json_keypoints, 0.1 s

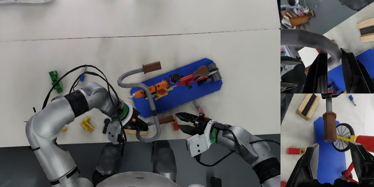R 201 -119 142, 27 75 -61, 71 28 65, 39. L 180 -10 110, -36 -61 -71, 38 60 -71, 14. Camera 176 -7 862, 15 2 -99, 3 -100 -1
{"right": {"points": [168.8, -208.3, 215.0, 180.7, -127.0, 122.7, 222.2, -110.8, 161.1]}, "left": {"points": [223.7, 63.3, 194.8, 186.8, 0.5, 97.9, 173.9, -19.8, 121.9]}}

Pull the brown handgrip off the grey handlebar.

{"right": {"points": [165.8, -201.8, 209.5, 174.7, -120.7, 116.6, 218.8, -105.0, 153.7]}, "left": {"points": [223.7, 63.1, 194.8, 184.1, -3.8, 102.8, 176.5, -15.7, 116.9]}}
